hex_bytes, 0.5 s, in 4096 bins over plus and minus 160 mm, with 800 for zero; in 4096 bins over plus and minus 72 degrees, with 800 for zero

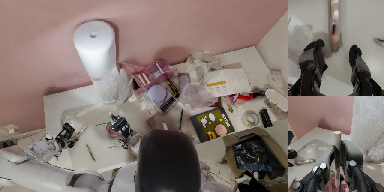R -160 1052 311, -71 0 70, 70 7 71, 10. L -424 1261 229, 33 83 44, 80 0 -60, 41. Camera 1303, 2 92 38, 100 -2 0

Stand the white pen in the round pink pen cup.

78F7EE81A8078107FEFFF7FA802826800800800A78
